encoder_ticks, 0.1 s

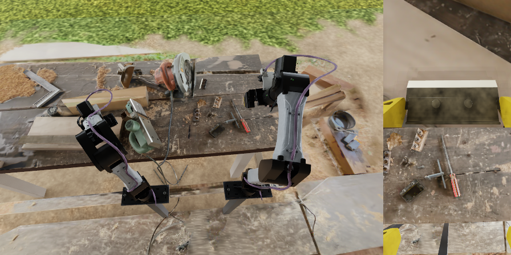R joints -12 77 97 -84 -7 -12, 269 -270 303, 44 2 -90, 2 -100 -1, 94. L joints 35 97 58 -19 6 4, 342 451 72, 49 22 -85, 47 -88 5, 81. Camera -198 22 935, 50 -2 -87, -5 -100 -1
1906,2921,3146,1087,1973,1913,94,2447,3156,2706,1836,2114,2098,81

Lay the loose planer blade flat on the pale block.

1906,2921,3146,1087,1973,1913,94,2452,3147,2697,1935,2121,2129,41
